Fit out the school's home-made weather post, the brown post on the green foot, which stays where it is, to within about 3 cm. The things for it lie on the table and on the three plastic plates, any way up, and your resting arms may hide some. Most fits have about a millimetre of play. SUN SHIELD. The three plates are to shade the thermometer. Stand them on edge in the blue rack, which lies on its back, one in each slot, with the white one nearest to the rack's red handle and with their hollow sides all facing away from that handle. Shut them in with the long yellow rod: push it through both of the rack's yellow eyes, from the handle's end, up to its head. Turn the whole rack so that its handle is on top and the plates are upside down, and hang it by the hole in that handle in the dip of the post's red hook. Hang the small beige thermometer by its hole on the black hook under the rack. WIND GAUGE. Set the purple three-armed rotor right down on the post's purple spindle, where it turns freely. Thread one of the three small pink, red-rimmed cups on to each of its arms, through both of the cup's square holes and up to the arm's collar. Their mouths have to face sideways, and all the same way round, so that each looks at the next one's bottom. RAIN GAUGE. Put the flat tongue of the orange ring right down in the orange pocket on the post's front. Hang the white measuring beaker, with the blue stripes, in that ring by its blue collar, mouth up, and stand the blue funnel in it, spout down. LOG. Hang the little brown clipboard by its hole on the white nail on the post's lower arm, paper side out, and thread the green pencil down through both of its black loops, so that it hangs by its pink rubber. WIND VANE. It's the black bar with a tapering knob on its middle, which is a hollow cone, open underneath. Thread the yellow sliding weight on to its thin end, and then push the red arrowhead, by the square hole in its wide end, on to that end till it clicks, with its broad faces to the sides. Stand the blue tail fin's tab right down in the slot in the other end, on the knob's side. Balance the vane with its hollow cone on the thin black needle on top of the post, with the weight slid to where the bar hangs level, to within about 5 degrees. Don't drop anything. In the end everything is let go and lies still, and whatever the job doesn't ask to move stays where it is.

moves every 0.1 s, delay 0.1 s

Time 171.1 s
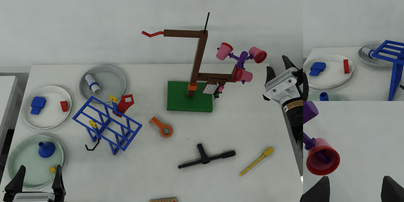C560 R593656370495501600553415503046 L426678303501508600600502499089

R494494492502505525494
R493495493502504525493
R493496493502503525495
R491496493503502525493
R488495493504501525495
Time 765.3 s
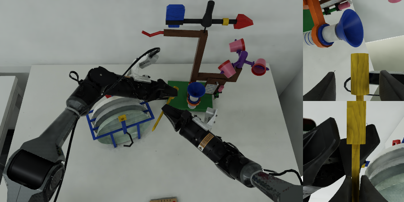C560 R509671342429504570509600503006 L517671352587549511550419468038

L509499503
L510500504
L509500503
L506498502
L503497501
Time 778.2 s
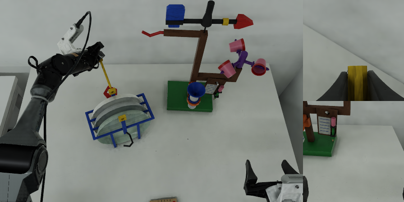C560 R575675302502534594600498498087 L459679396537563568570433524016

hold
hold
hold
L500499498501499500490
L500498496502498500490
L501498494
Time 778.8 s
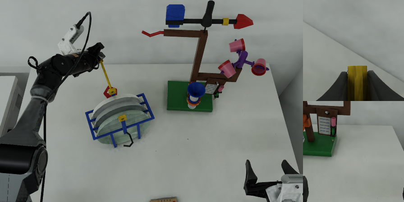C560 R575675302502534594600498498087 L459679395538564567570433525016

L502497494
L503498496
L503499496
L503499495
L503500494500500501490
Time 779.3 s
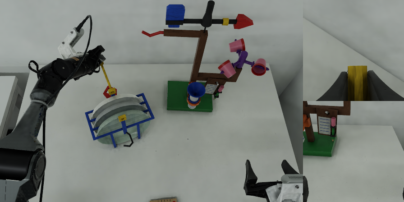C560 R575675302502534594600498498087 L460679393537563568569432525016

L503500495
L503500497500500500490
L502500499
hold
hold
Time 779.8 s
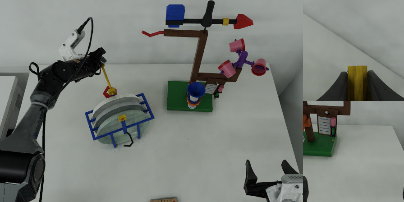C560 R575675302502534594600498498087 L461679391537563568570433525016

hold
L502501493
L503501485499499501490
L506501480
L508501479499499500490
L508501479
L507501480
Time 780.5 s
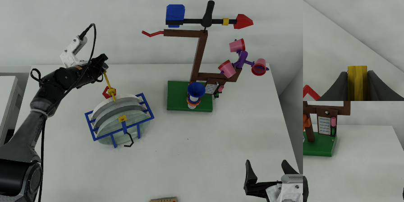C560 R575675302502534594600498498087 L463679384537564567570433526016

L507502482
L506502485
L505502488
L503503493
L502503495
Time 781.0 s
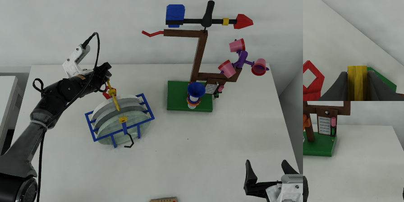C560 R575675302502534594600498498087 L466678376537564567569433526016

L502503496
L502503495
L503503494
L503503494
L502504497
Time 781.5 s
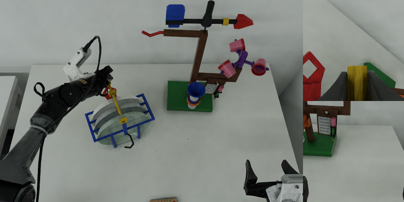C560 R575675302502534594600498498087 L467678372537564567569433526016

L500504500
L499504502
L499504503
L499504503
L499504503
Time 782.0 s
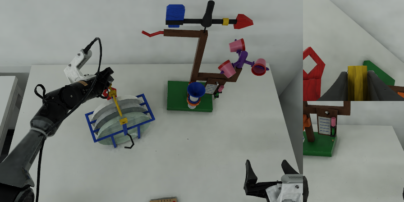C560 R575675302502534594600498498087 L468678371537564567569432526016

L499504503
L499504503
L499504502
L500504502
L500502501
